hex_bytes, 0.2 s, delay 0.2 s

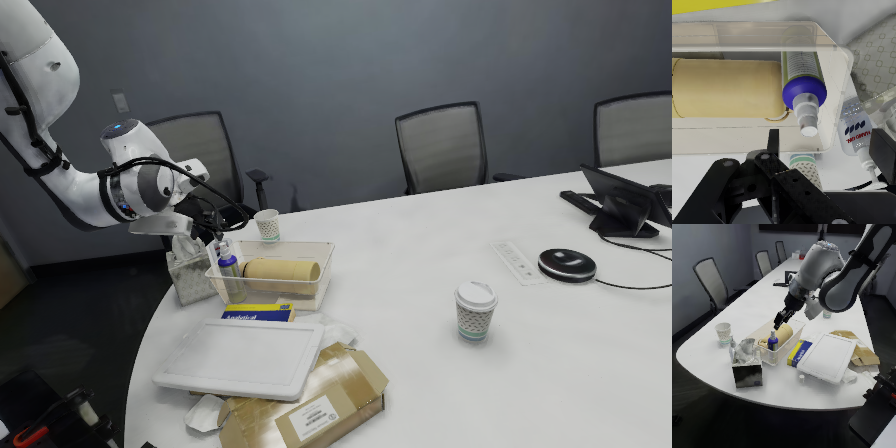R -371 412 799, 9 90 42, -97 -2 23, 68. Camera 648, -5 46 89, 99 11 0

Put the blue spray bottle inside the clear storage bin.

8017FD8028008087FE38C
